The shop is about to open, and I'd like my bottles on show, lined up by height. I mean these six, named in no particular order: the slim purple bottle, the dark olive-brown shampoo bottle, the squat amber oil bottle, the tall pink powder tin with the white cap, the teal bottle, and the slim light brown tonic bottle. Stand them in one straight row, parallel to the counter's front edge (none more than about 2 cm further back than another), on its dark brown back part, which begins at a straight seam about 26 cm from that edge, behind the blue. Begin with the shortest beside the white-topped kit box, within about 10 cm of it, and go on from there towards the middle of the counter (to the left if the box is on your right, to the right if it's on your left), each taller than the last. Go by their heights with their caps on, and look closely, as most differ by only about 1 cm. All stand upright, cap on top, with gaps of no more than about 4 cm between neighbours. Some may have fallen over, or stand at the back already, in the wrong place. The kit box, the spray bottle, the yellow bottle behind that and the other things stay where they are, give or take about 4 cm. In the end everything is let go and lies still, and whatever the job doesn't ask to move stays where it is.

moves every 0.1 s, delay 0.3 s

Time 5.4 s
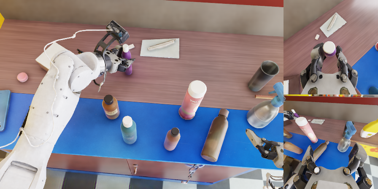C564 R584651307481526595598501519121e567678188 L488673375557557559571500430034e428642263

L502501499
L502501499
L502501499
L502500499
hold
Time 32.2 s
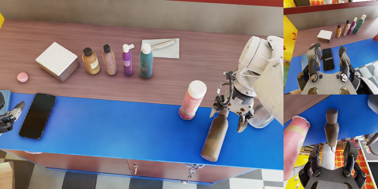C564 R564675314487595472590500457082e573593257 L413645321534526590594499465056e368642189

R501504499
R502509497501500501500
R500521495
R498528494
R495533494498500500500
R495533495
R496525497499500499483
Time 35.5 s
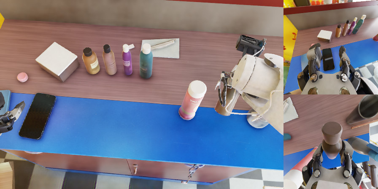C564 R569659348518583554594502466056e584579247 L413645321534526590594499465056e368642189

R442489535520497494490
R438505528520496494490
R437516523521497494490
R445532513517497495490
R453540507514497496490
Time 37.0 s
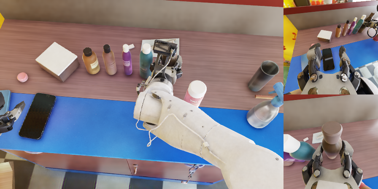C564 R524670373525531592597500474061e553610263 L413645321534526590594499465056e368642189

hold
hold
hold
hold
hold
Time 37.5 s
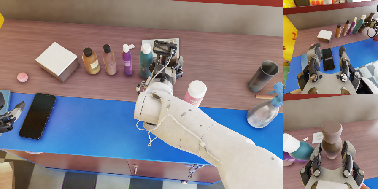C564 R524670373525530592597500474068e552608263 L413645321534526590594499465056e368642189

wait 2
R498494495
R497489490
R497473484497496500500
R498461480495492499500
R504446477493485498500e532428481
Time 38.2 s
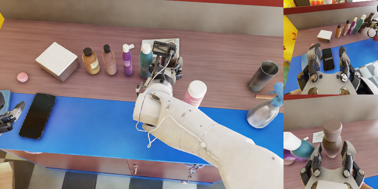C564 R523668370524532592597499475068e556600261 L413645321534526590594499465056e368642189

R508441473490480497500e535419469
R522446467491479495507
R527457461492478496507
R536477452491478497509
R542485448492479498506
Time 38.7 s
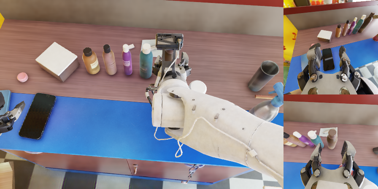C564 R523647357499544590600495504071e570578251 L413645321534526590594499465056e368642189

R545498445493481500507e561495444
R543504446494482501505e560510445
R536513453496485503500
R530515462498487504500
R520513473499491503500
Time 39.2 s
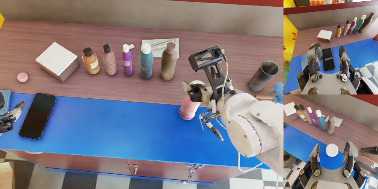C564 R542644328463558573588496547083e595566225 L413645321534526590594499465056e368642189

R514508485500496502500
R505503493
R502501498
hold
hold
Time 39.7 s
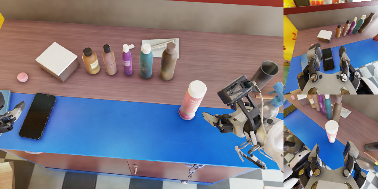C564 R549649317453557567582500557083e606571213 L413645321534526590594499465056e368642189

R496502505
R493506509
R485517520
R478525529
R475528529
R477526527
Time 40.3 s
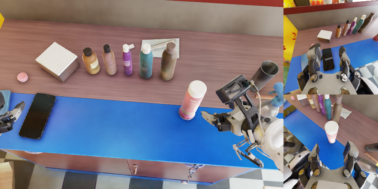C564 R547651322453556568582500557083e604572219 L413645321534526590594499465056e368642189

R484519519499500500482
R489513512499500500482e494512516
R495506506500500500460e499508507
R498502502500500500460
R500495501500500500460
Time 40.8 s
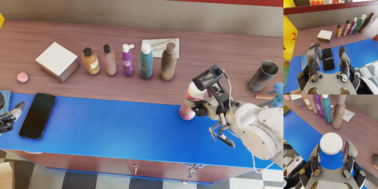C564 R538661334453557567582500557068e597576234 L413645321534526590594499465056e368642189

R500490502500500500460
R500483510500499500460
R500479518500498500490
R501482519
R500489516501498500490
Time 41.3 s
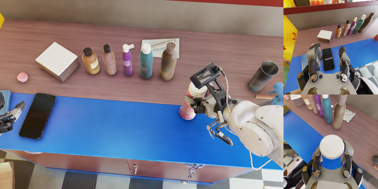C564 R537659335452558566581501558057e596577235 L413645321534526590594499465056e368642189

R499497508e500505503
R500499503e502505501
hold
hold
hold
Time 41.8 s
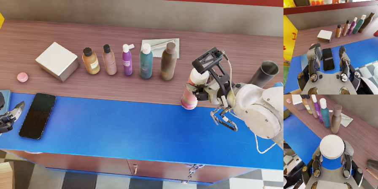C564 R538654341451558565580500560057e595577237 L413645321534526590594499465056e368642189

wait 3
R500501506
R501501512499498500490
R501501527499495500490
R502501541499493500490
R503504550500493500490
R504507554502494499490e469544536
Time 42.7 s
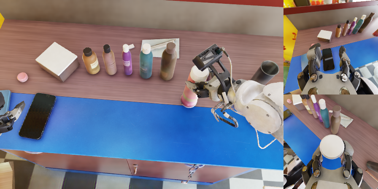C564 R538654348447558562576502565057e590582243 L413645321534526590594499465056e368642189

R503513544502497499490e472544529
R501516532501499501490
R500516517
R499515508
R499510503
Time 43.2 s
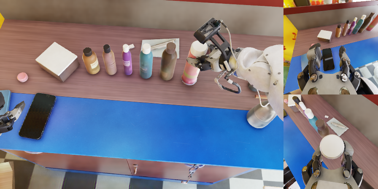C564 R540657368442557558571500571057e581595254 L413645321534526590594499465056e368642189

R498506501
R498502500500499500514
R498502499500499499512
R498502499500500499510
R498501499
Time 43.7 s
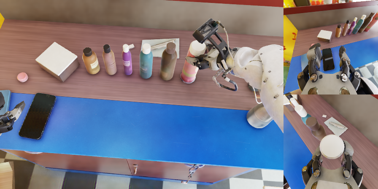C564 R541661370442557558571500570058e576601258 L413645321534526590594499465056e368642189

hold
hold
hold
R505495495
R510491491
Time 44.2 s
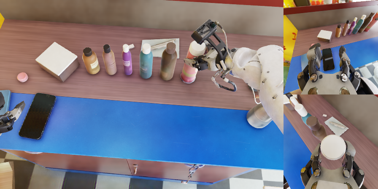C564 R540662370442557558571500571068e578599256 L413645321534526590594499465056e368642189

R523477480500500500505
R532467470500500500505
R538459467501500501529
R537460466501500501527e543479460
R527472475500500500518e532490469
R516479485501500501505
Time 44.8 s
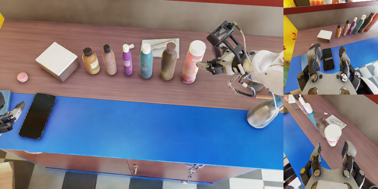C564 R554649356442558558571500571088e590590247 L413645321534526590594499465056e368642189

R504490492
R502496498
R499500499
hold
hold
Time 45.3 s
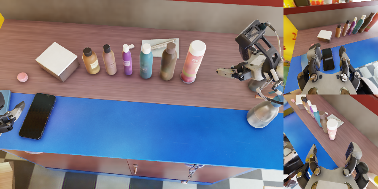C564 R560642351442557558571500571100e599586237 L413645321534526590594499465056e368642189

hold
hold
hold
hold
hold
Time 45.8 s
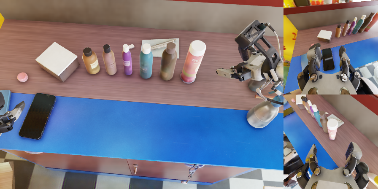C564 R560642351442557558570500571100e599586237 L413645321534526590594499465056e368642189

hold
hold
hold
hold
hold
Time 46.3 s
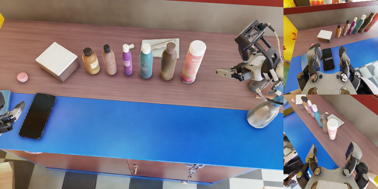C564 R560642351442557558570500571100e599586237 L413645321534526590594499465056e368642189

hold
hold
hold
hold
hold
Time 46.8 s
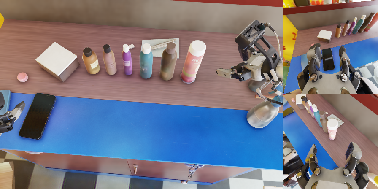C564 R560642351442557558570500571100e599586237 L413645321534526590594499465056e368642189

done
